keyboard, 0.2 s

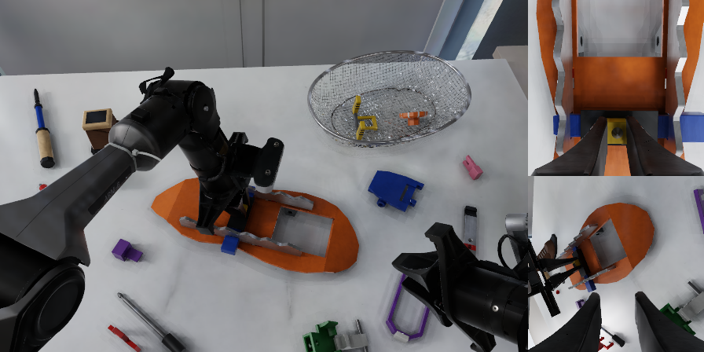R 174 491 192, -49 67 56, 44 74 -50, 26. L -38 583 335, 26 96 -5, -27 3 -96, 15. Camera 643, 0 83 56, 100 0 0

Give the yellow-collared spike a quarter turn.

L> a1 s2 x15
